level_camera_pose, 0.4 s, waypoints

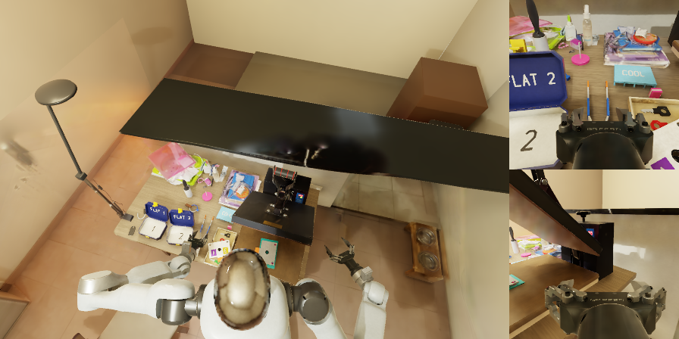R 423 1266 415, -39 26 88, 91 1 41, 102. L -291 1406 509, 17 59 79, 98 0 -21, 61. Camera 1455, 1 83 56, 100 -1 0
R606817354461526588591501541102 L427851377517559579598500479061

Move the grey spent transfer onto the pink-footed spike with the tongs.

L429860388517559579598499479062
